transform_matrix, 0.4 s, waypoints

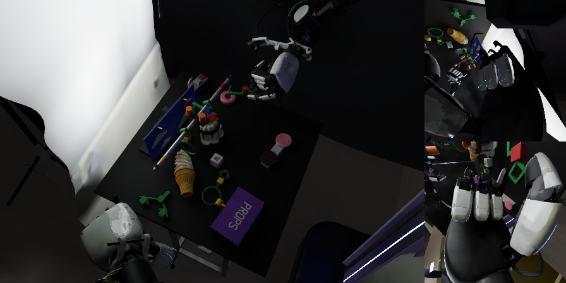R 422 -205 86, 31 17 -93, 18 -98 -11, 31, tips 36 99 71, 38 43 76, 22 74 7, 37 72 -7, 50 71 -23. L 457 319 203, -17 -55 -82, 95 -30 1, 76, tips 21 -122 80, 20 -20 83, 19 -76 9, 34 -74 0, 49 -77 -18. Camera 273 443 832, 21 -50 -84, -92 -40 0
right matrix: 0.932 0.180 0.313 0.422 0.132 -0.977 0.167 -0.205 0.336 -0.115 -0.935 0.086; gripper: 0.031; thumb: 0.036 0.099 0.071; index: 0.038 0.043 0.076; middle: 0.022 0.074 0.007; ring: 0.037 0.072 -0.007; little: 0.050 0.071 -0.023
left matrix: 0.255 0.953 -0.167 0.457 0.778 -0.304 -0.550 0.319 -0.574 0.010 -0.819 0.203; gripper: 0.076; thumb: 0.021 -0.122 0.080; index: 0.020 -0.020 0.083; middle: 0.019 -0.076 0.009; ring: 0.034 -0.074 0.000; little: 0.049 -0.077 -0.018

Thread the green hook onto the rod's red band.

right matrix: 0.942 -0.102 0.320 0.468 -0.169 -0.967 0.190 -0.222 0.290 -0.233 -0.928 0.114; gripper: 0.015
left matrix: 0.255 0.952 -0.167 0.457 0.778 -0.305 -0.549 0.319 -0.574 0.010 -0.819 0.203; gripper: 0.081; index: 0.020 -0.021 0.083
